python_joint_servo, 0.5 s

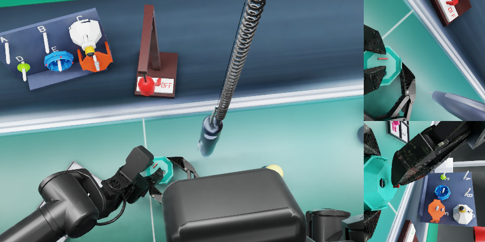R joints -10 -12 81 -48 -18 -45 -23, 288 103 42, 71 68 -18, 69 -72 0, 78. L joints -1 58 -47 -129 46 44 16, 280 105 84, 39 -43 -81, -73 -68 0, 22. Camera 69 50 1217, 29 -3 -96, -11 -99 0
right.servo_j([-0.169, -0.218, 1.413, -0.841, -0.323, -0.780, -0.407])
right.gripper.move(0.078)
left.servo_j([-0.025, 1.008, -0.818, -2.254, 0.798, 0.761, 0.275])
left.gripper.move(0.022)

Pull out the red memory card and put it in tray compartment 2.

right.gripper.move(0.065)
left.servo_j([-0.037, 1.003, -0.818, -2.254, 0.804, 0.781, 0.276])
left.gripper.move(0.000)
